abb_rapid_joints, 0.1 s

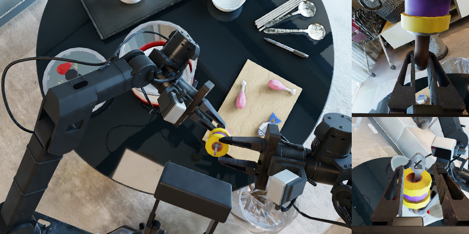R joints 32 82 -80 18 61 -82, 304 -54 375, -15 98 -10, 81 18 56, 34. L joints -35 116 -119 41 -70 98, 350 -36 298, -37 -93 -5, -77 34 -54, 15. Camera 239 19 960, 15 6 -99, 34 -94 0
T_ROB_R: MoveAbsJ [32.3,81.9,-80.5,17.9,60.9,-82.1], vmax, fine, tool0;
T_ROB_R: g_MoveTo 34.4;
T_ROB_L: MoveAbsJ [-34.6,116.2,-118.6,40.8,-69.6,97.8], vmax, fine, tool0;
T_ROB_L: g_MoveTo 14.8;

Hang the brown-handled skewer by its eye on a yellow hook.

T_ROB_R: MoveAbsJ [33.3,82.1,-80.0,16.9,60.0,-81.3], vmax, fine, tool0;
T_ROB_R: g_MoveTo 34.8;
T_ROB_L: g_MoveTo 0.0;
